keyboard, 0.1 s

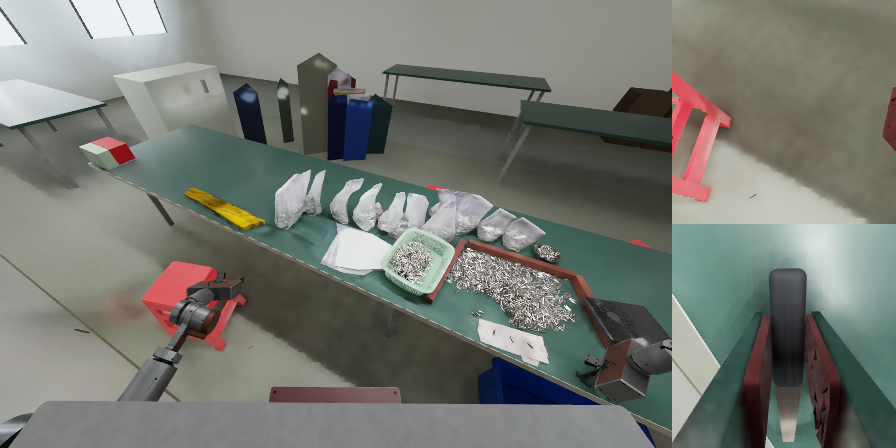R 760 802 163, 1 100 0, 77 -1 64, 12. L -423 803 499, 0 67 74, 100 -1 2, 84. Base. Camera 816, 0 69 72, 100 0 0

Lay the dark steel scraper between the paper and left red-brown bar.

R> a4 r4 w2 x12 B 0 0 -0.1
